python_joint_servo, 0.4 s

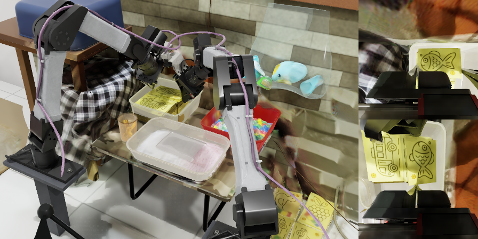R joints 38 144 129 -40 -27 -47, 442 99 55, 12 67 -74, 99 0 16, 0. L joints -17 105 67 -10 -20 -9, 446 226 71, 70 14 -70, 4 -99 -15, 0. Camera -569 -419 721, 74 39 -55, 48 -88 1
right.servo_j([0.656, 2.510, 2.246, -0.706, -0.472, -0.824])
right.gripper.move(0.000)
left.servo_j([-0.302, 1.828, 1.177, -0.182, -0.344, -0.150])
left.gripper.move(0.000)

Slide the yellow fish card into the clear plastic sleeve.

left.servo_j([-0.298, 1.832, 1.204, -0.213, -0.335, -0.140])
